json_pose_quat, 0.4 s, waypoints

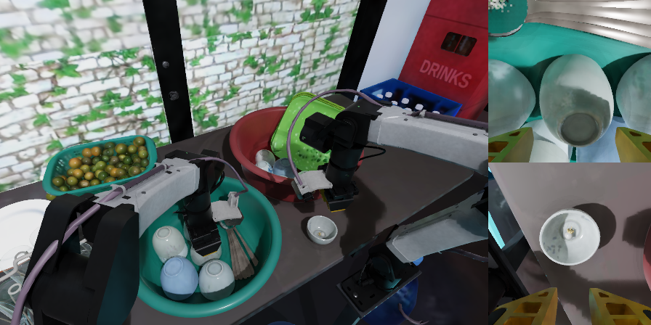R 171 -264 150, 0 0 -100, 95 -30 0, 21. L 272 35 79, 1 0 -100, -100 9 -1, 57. Camera -87 117 651, 65 -36 -67, -48 -88 0
{"right": {"position": [0.171, -0.264, 0.150], "rotation": [0.001, -0.806, -0.592, 0.002], "gripper": 0.021}, "left": {"position": [0.272, 0.035, 0.079], "rotation": [0.003, -0.676, 0.737, -0.003], "gripper": 0.057}}

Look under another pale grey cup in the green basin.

{"right": {"rotation": [0.001, -0.806, -0.591, 0.001]}, "left": {"position": [0.269, 0.039, 0.069], "rotation": [0.003, -0.675, 0.737, 0.006], "gripper": 0.058}}
